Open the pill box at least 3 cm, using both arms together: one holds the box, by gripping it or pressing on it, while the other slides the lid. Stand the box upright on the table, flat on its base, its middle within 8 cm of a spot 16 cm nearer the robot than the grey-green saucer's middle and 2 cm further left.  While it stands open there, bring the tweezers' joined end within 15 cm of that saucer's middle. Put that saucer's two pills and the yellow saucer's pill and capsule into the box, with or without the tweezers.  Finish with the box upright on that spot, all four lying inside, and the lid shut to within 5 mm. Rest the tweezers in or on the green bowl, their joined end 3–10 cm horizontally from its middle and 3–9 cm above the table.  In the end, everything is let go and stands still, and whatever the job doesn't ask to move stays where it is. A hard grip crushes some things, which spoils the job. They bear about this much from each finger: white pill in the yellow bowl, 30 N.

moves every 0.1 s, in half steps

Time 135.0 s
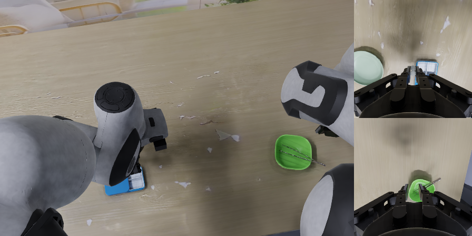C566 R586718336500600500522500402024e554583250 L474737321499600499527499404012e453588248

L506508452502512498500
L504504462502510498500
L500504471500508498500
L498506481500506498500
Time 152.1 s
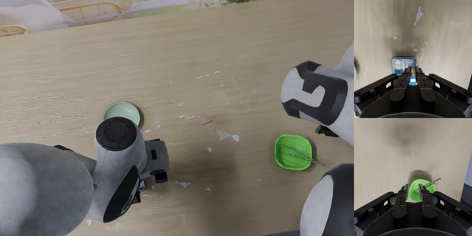C566 R586718336500600500522500402024e554583250 L475740305499600499521499402011e452586243

L514512511
L509510508
L503506505
hold
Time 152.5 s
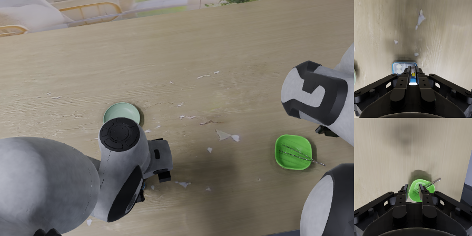C566 R586718336500600500522500402024e554583250 L477742306500600500521500402011e453587246

L496498501
L496496501
L496496499
L498496500
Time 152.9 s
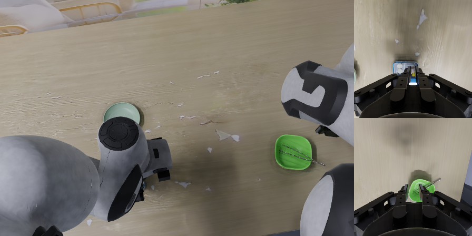C566 R586718336500600500522500402024e554583250 L476742306500600500522500403011e453587246

L498496498
L498496498
L498496498
L498496498
L498496498
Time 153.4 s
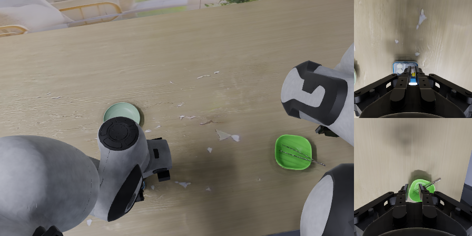C566 R586718336500600500522500402024e554583250 L476742306500600500521500402011e453587246

L498496498500500500508
L498496498500500500508
L498496498500500500506
L499498496
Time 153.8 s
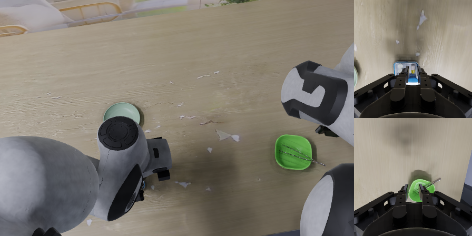C566 R586718336500600500522500402024e554583250 L476742306501600500521500402019e453587246

L478468497
L457440499500502502500
L430442501
L410452501500504502500
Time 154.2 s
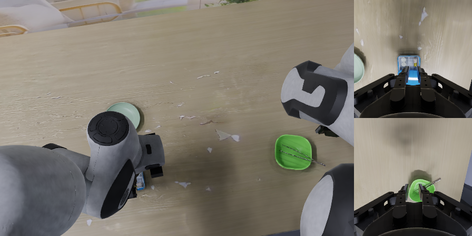C566 R586718336500600500522500402024e554583250 L471737308501600501521501402019e450585240

L402472499498506502500
L396488496498506502500
L398498497496506501500
L402500497496506501500
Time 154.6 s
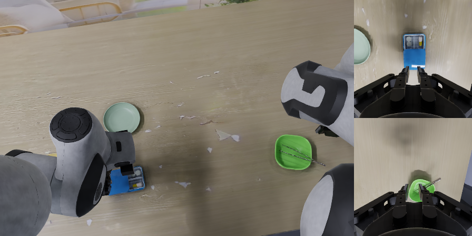C566 R586718336500600500522500402024e554583250 L458734308501600502519501402019e446584235

L403500502496508501517
L403500502498508502517
L405498502498508502514
L403498504498506502505
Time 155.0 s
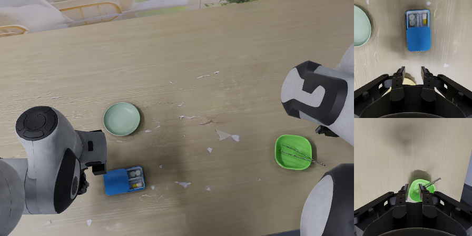C566 R586718336500600500522500402024e554583250 L442734309501600501516501401037e443584235

L405498504497506503500
L413498506497506503500
L429500507497506503500
L443508508495506503500
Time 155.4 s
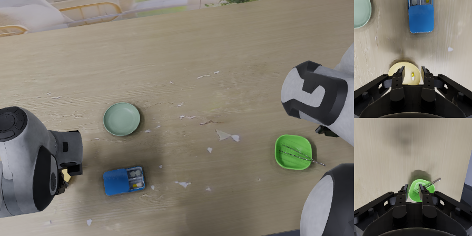C566 R586718336500600500522500402024e554583250 L431734309501600502514502401037e440584235

L453518508495506503500
L461524508495504503500
L465528509495504503500
L469528512
